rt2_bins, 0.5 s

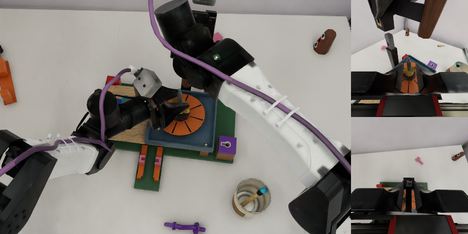R 473 -43 249, 86 -10 -50, -12 -99 -1, 28. L 391 -21 142, 50 -87 2, -86 -49 12, 36. Camera -12 22 863, 44 -4 -90, -1 -100 4

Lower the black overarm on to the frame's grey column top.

0 128 128 128 128 128 128 255 128 128 128 129 127 128 255
